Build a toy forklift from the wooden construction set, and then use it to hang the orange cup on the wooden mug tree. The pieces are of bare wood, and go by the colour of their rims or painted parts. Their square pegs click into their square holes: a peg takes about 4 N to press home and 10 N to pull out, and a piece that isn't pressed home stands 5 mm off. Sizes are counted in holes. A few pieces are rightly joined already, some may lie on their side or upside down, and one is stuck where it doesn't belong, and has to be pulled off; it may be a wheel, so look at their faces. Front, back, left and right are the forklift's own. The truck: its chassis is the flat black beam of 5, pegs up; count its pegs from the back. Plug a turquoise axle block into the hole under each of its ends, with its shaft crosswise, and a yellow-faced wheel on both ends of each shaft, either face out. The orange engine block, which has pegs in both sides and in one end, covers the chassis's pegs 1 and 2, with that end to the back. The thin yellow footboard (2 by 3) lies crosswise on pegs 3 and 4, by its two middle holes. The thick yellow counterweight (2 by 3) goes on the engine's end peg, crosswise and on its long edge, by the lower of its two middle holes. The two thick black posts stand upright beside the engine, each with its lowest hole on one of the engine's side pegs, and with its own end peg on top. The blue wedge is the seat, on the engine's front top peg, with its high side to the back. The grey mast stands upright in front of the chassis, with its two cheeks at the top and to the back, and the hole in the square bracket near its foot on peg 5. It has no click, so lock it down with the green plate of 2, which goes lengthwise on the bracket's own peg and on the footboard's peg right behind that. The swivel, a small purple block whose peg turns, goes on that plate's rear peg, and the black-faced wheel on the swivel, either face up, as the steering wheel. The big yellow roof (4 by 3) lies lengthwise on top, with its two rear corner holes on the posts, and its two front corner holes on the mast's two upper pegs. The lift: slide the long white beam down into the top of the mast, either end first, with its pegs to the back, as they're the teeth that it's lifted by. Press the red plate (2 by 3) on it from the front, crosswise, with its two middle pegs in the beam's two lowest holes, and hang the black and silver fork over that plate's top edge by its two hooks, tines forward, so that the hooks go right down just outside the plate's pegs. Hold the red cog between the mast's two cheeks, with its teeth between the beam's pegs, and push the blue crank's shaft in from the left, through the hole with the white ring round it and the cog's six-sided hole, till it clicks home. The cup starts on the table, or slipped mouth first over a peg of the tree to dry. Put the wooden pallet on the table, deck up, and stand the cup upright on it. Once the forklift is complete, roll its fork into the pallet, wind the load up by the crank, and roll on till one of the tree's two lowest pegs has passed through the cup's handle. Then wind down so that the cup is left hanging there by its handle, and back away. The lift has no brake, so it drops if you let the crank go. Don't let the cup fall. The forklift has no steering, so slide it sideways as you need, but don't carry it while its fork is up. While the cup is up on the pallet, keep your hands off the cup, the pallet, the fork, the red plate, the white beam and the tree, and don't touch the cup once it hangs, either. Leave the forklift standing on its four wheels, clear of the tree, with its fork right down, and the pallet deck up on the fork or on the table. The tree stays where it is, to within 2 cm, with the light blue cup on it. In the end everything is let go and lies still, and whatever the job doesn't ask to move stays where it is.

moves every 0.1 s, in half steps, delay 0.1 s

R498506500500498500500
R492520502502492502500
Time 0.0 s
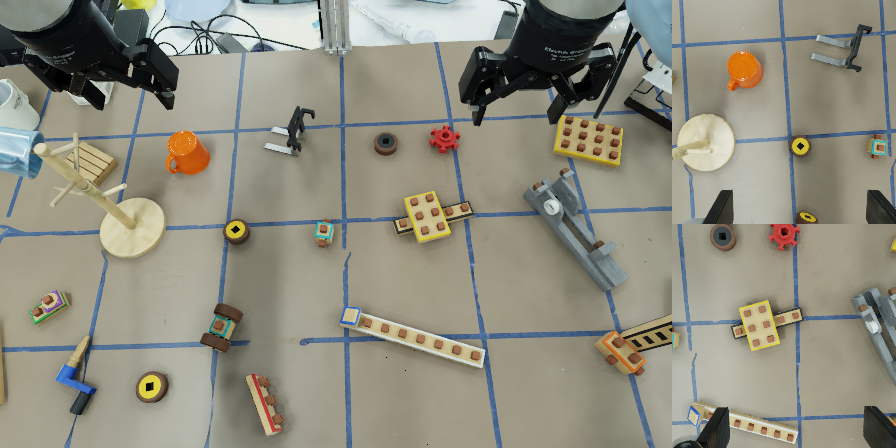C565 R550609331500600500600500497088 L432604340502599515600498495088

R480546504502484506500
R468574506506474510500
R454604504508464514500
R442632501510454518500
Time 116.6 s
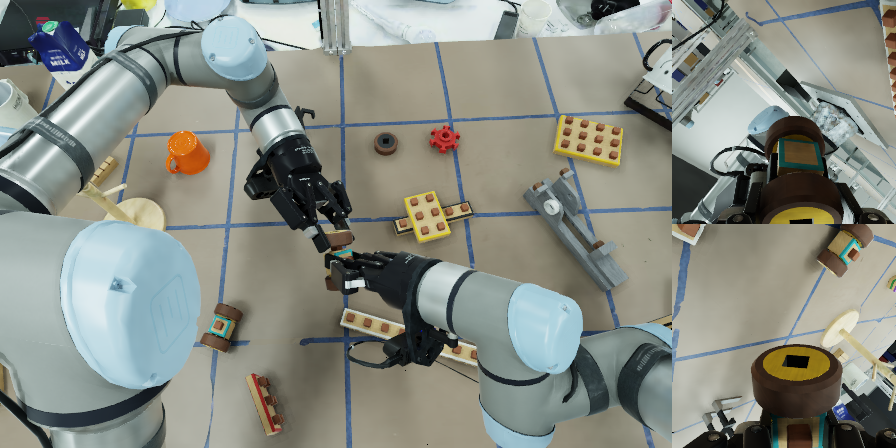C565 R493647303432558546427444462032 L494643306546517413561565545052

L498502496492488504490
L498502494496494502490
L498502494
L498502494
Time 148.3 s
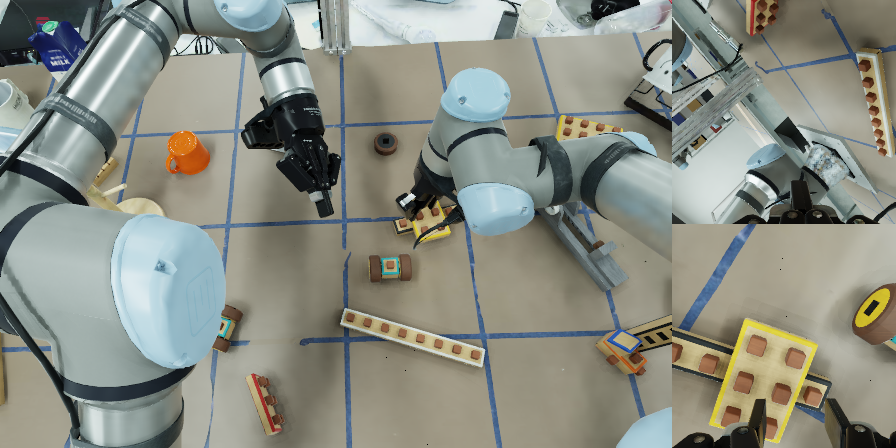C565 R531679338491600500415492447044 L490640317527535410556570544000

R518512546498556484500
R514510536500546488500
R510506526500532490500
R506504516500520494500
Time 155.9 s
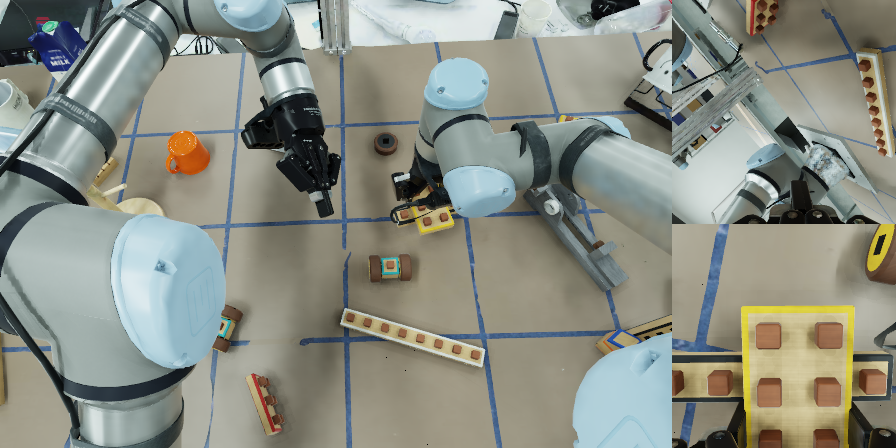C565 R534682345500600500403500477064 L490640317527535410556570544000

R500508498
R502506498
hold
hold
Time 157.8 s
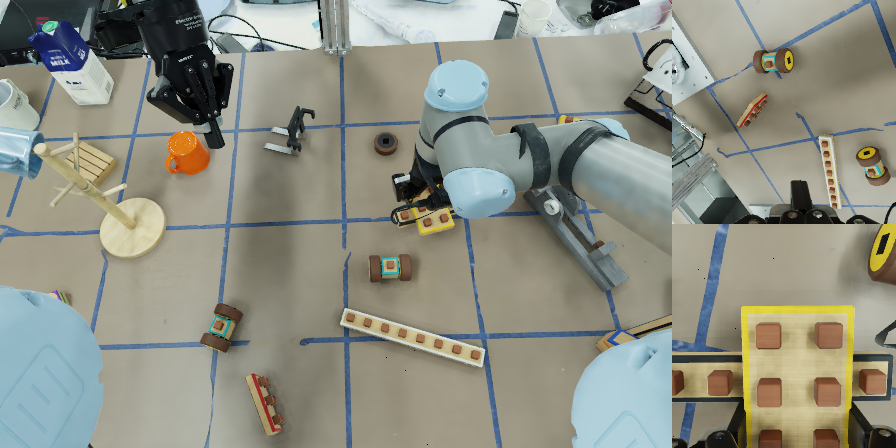C565 R535683345500600500403500477064 L455612330517582445547543577000

L494496502
L496498502
hold
hold
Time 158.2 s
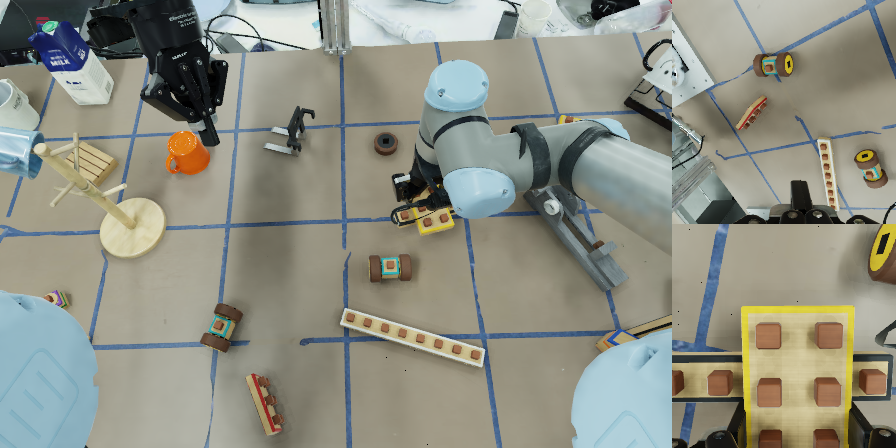C565 R535683345500600500403500477064 L454611330516582446546542578000

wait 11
R490498498498502500490
R468490492498510502490
R436478481500522502490
R400464469500534504490
R370452455502544506490
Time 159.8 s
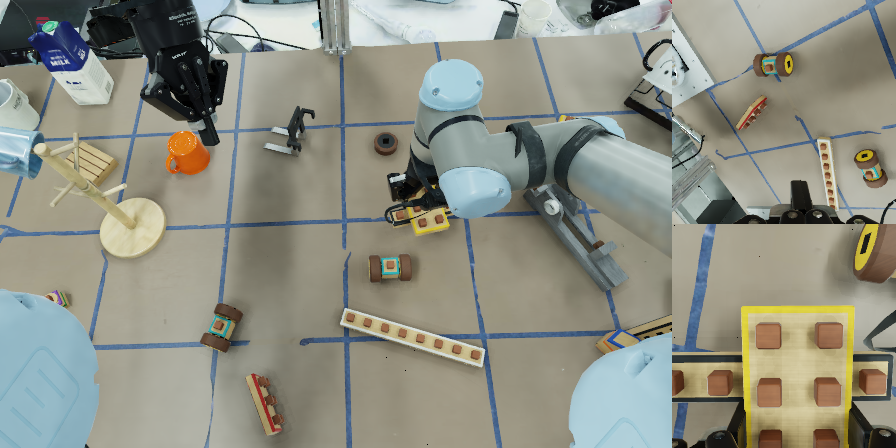C565 R531682344499600500402499481064 L454611331517582445546542578000

R347440444502552506490
R339436434502556508490
R343438430502554508490
R363444433502548506490
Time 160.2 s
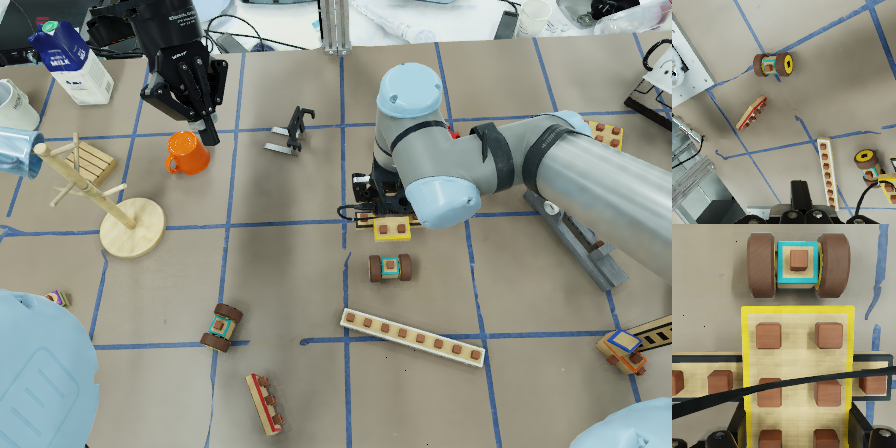C565 R514676338497600501400497501064 L454611331517582445546542578000

R395456445502538506490
R430470463500526504490
R460482478500516502490
R478488488500508502490
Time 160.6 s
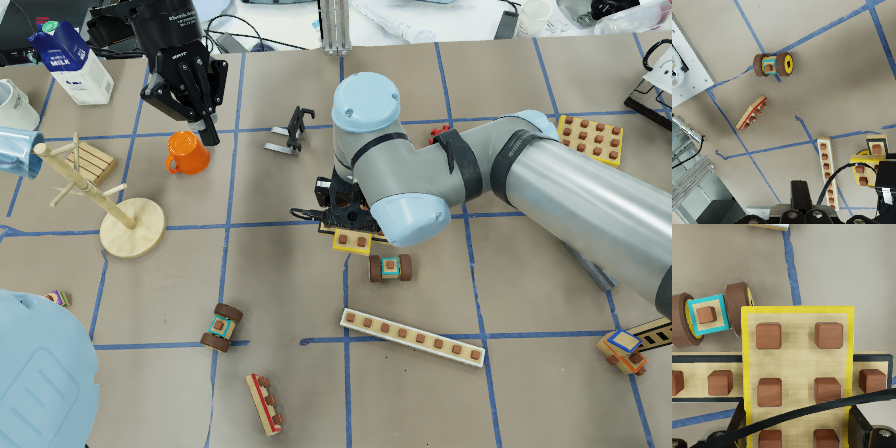C565 R501671331495600502402495518064 L454611331517582445546542578000

R490494494
R494496498
R498496500
hold
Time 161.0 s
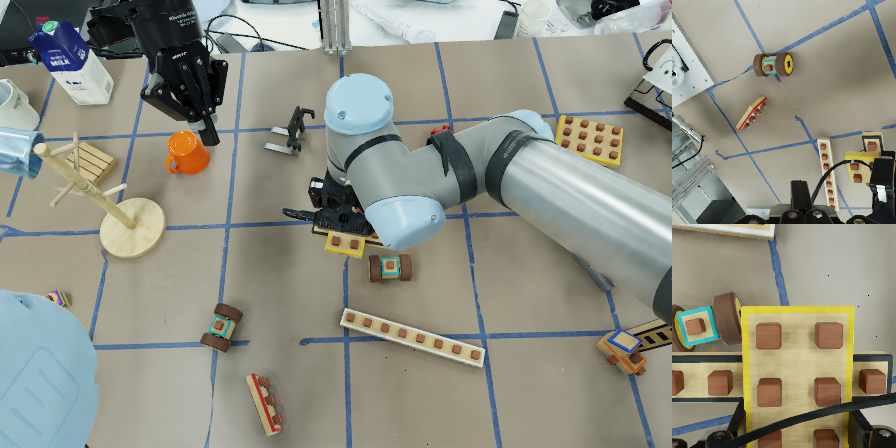C565 R499670330494600502402494520064 L454611331517582445546542578000

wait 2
R488500492
R456506468498504498490
R409512435498508498490
R363520393496512496490
R329528356494516494490
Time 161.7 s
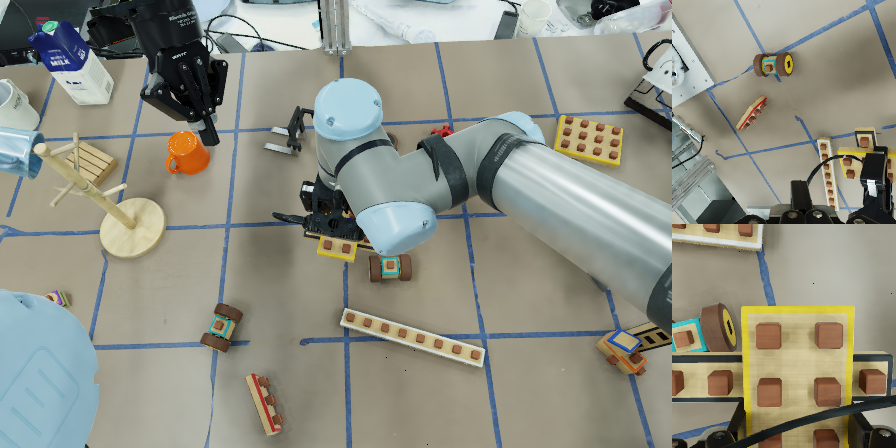C565 R494670326494600502403494522064 L454611331517582445546542578000

R310532326494518494490
R353526358496516494490
R362526353498516494490
R383524363498514496490
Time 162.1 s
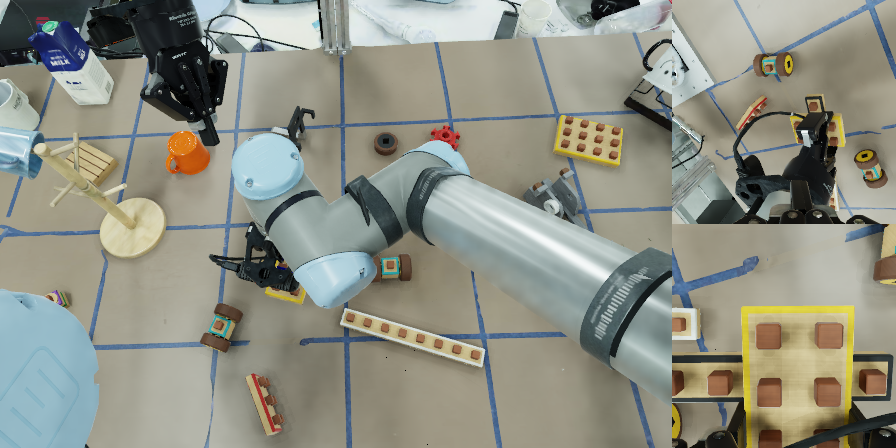C565 R473672309496600501404496528064 L454611331517582445546542578000

R405520383498512496490
R433516417498508498490
R459512448
R480510472
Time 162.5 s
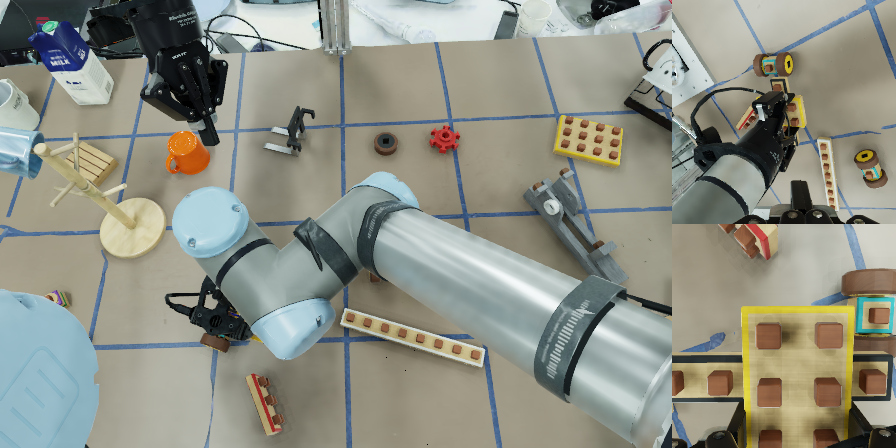C565 R461674295498600500406498533064 L454611331517582445546542578000

R492508486
R496506494
R500504498
hold
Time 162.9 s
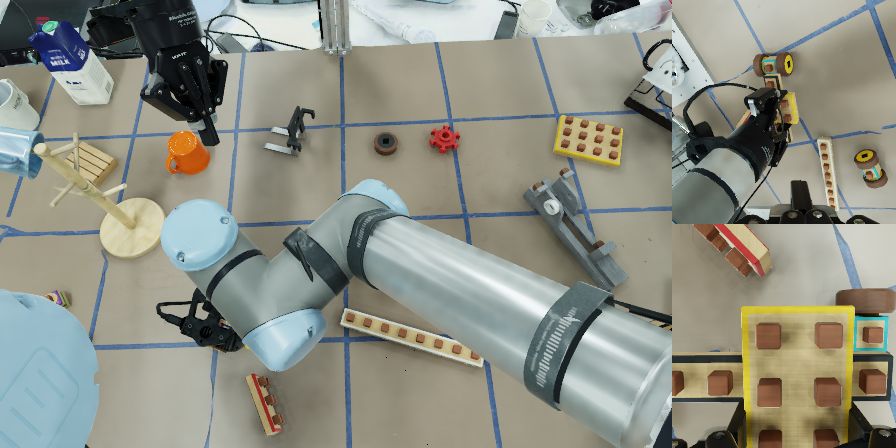C565 R459675292498600500406498534064 L454611331517582445546542578000

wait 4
R496500498
R490502494
R486502492
R482502488
R482502488
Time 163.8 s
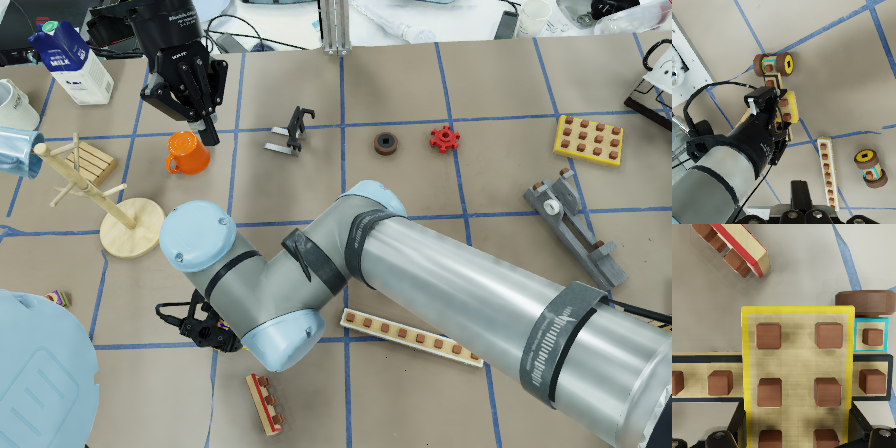C565 R458676292498600500406498534064 L454611331517582445546542578000

R482502488
R484502490500500498490
R486502490
R486502490
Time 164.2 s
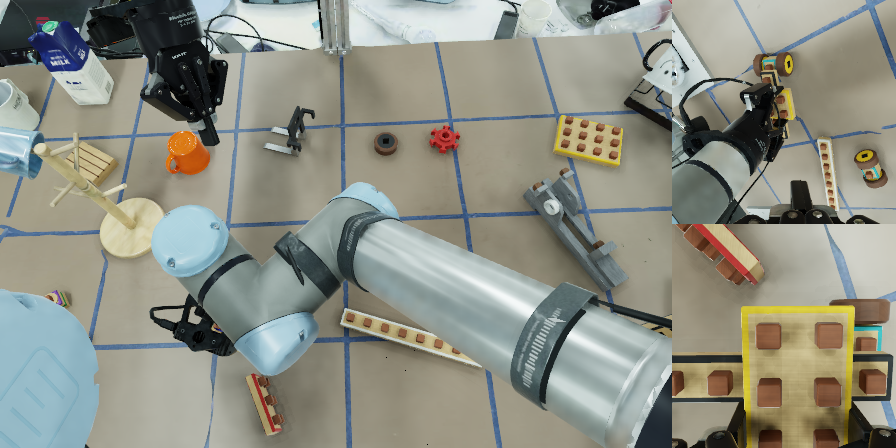C565 R457676291498600500406499534064 L454611331517582445546542578000

R488502492
R488502492
R490502492
R490502492
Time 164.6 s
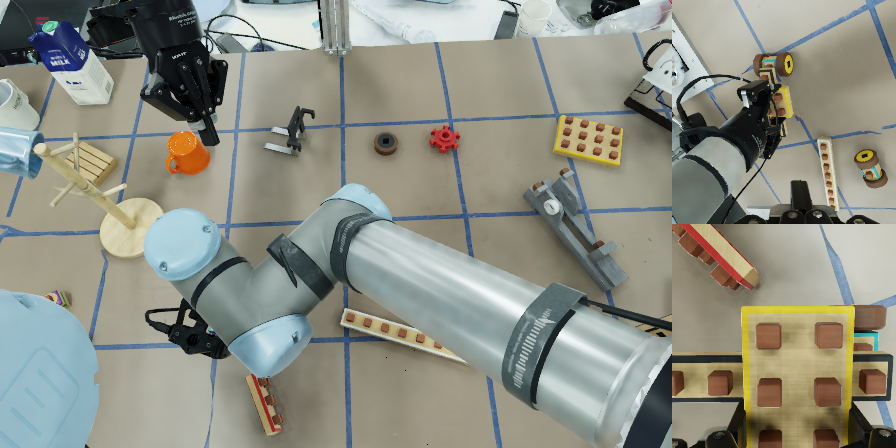C565 R455676290499600500406499534064 L454611331517582445546542578000

R490500494
R490500494
R490500494
R490500494
